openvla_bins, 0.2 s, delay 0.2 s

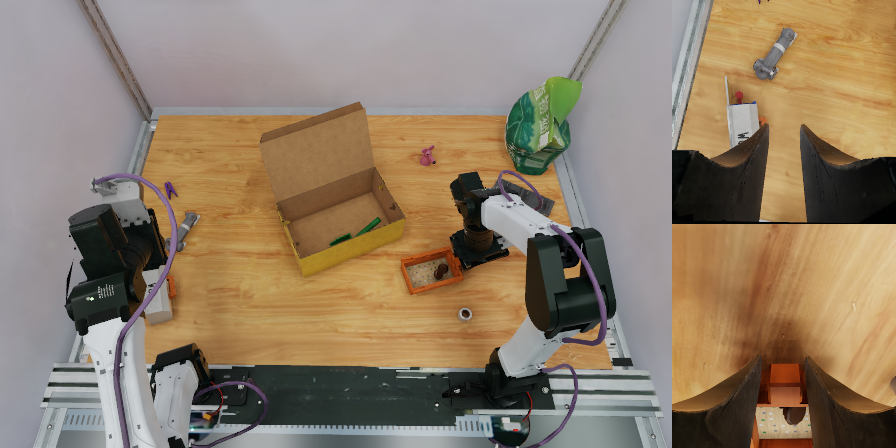R 292 87 1022, 26 44 86, 25 83 -50, 36. L -337 33 824, -12 -41 90, 99 -15 7, 23. Camera 956, -1 -50 -87

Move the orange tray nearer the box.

128 127 125 128 128 128 107 128 129 130 124 126 131 86
